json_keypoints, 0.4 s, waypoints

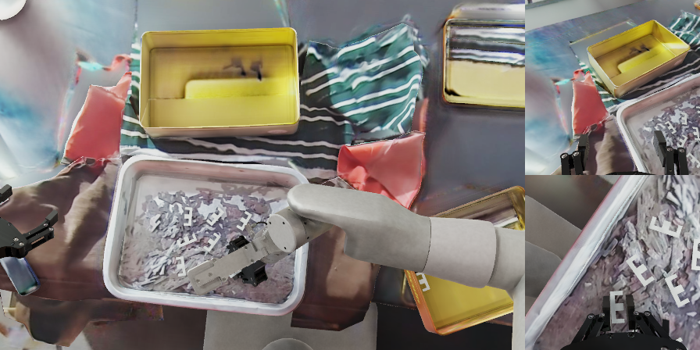R 212 136 26, -27 39 -88, 82 58 1, 16. L 265 422 276, 76 -33 -56, -39 -92 1, 71. Camera 186 86 1000, 21 2 -98, 8 -100 0
{"right": {"points": [244.3, 88.7, 131.3, 197.2, 125.2, 25.5, 226.9, 146.2, 25.8]}, "left": {"points": [174.4, 461.7, 343.0, 247.7, 380.2, 276.4, 283.2, 463.6, 275.2]}}

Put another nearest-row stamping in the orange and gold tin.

{"right": {"points": [241.2, 85.1, 143.9, 195.7, 121.9, 38.0, 221.8, 140.4, 38.0]}}
